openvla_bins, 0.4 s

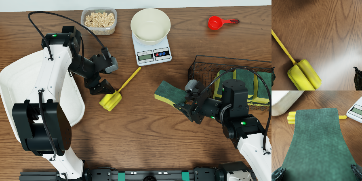R 150 30 766, -74 -23 63, 55 -74 39, 50. L -91 -34 801, 65 35 68, 21 78 -60, 82. Camera 915, -4 -34 -94

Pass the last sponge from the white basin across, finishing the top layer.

189 114 141 146 174 217 127 128 128 128 128 128 128 228
